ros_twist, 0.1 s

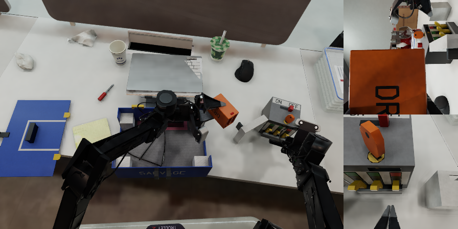R 308 -458 104, 68 -29 -67, -39 -92 0, 0. L 380 -189 210, 5 -100 0, -1 0 -100, 68. Camera 4 8 850, 49 -5 -87, -4 -100 4

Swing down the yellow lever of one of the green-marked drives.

right_twist: {linear: {x: 0.036, y: 0.025, z: 0.001}, angular: {x: 0.02, y: 0.04, z: 0.02}}
right_gripper: {position: 0.000}
left_twist: {linear: {x: 0.000, y: 0.000, z: 0.000}, angular: {x: 0.00, y: 0.00, z: 0.00}}
left_gripper: {position: 0.027}
